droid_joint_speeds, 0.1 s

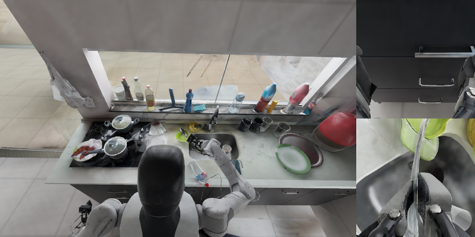R joints -36 -37 46 -97 -41 -26 53, 554 -222 248, 58 40 -71, 77 -54 33, 4. L joints -37 53 83 -79 54 -13 55, 153 505 66, 98 -1 -20, -1 -100 0, 100. Camera -114 -54 1291, 67 -2 -74, 0 -100 3

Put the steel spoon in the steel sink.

[-0.19, 0.40, 0.34, 0.28, -0.31, -1.00, -0.56, 1.00, 0.00, 0.00, 0.00, 0.00, 0.00, 0.00, 0.00, 0.16]
